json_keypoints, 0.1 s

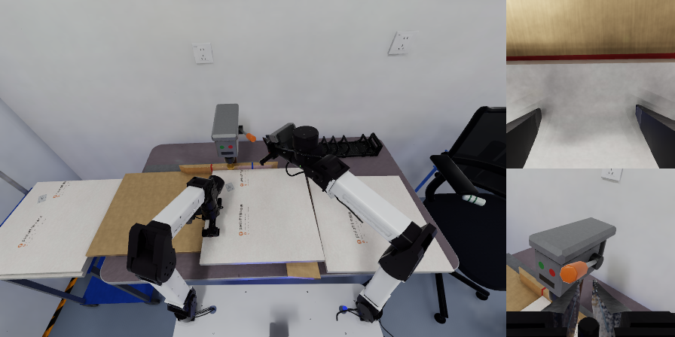R 423 24 403, 78 59 -20, 62 -78 12, 10. L 277 225 92, -1 0 -100, 100 4 -1, 87. Camera -119 55 863, 67 2 -75, 0 -100 -3
{"right": {"points": [329.0, -46.7, 427.4, 413.5, 35.9, 401.2, 432.3, 12.2, 405.0]}, "left": {"points": [278.2, 224.9, 211.7, 330.9, 226.7, 91.3, 223.7, 222.7, 92.1]}}

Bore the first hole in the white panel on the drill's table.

{"right": {"points": [345.6, -17.4, 428.8, 438.3, 59.6, 418.7, 454.6, 34.4, 420.9]}, "left": {"points": [281.2, 225.5, 201.6, 332.5, 226.7, 80.5, 224.8, 222.9, 82.8]}}
